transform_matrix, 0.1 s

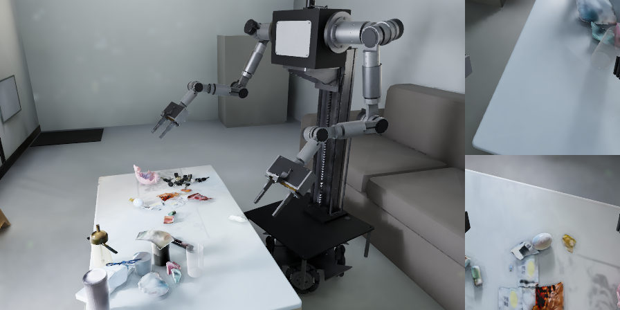R 659 -397 373, 75 -1 -67, 1 -100 3, 92. L 585 382 306, 73 -1 -69, 2 -100 4, 92. Base. Camera 1228 1192 862, -50 -79 -34, -85 53 0
right matrix: 0.665 0.015 0.746 0.659 0.031 -0.999 -0.008 -0.397 0.746 0.028 -0.666 0.373; gripper: 0.092
left matrix: 0.685 0.024 0.728 0.585 0.046 -0.999 -0.010 0.382 0.727 0.040 -0.686 0.306; gripper: 0.092
base: 0.000 0.000 0.000

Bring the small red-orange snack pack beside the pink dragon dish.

right matrix: 0.664 0.015 0.747 0.659 0.031 -0.999 -0.008 -0.397 0.747 0.029 -0.665 0.373
base: 0.006 0.008 0.011
